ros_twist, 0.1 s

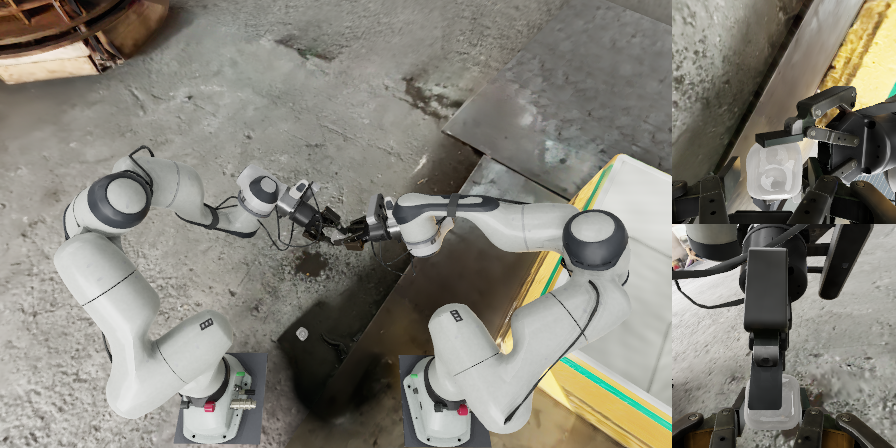R 422 -29 214, 2 88 -47, 92 -20 -33, 45. L 420 -28 218, -35 -81 -47, 19 -55 81, 65. Camera -121 -23 1302, 48 0 -88, 1 -100 0

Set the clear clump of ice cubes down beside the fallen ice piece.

right_twist: {linear: {x: -0.005, y: 0.000, z: -0.002}, angular: {x: 0.00, y: 0.00, z: 0.00}}
right_gripper: {position: 0.005}
left_twist: {linear: {x: 0.002, y: 0.000, z: -0.004}, angular: {x: 0.00, y: 0.00, z: 0.00}}
left_gripper: {position: 0.066}
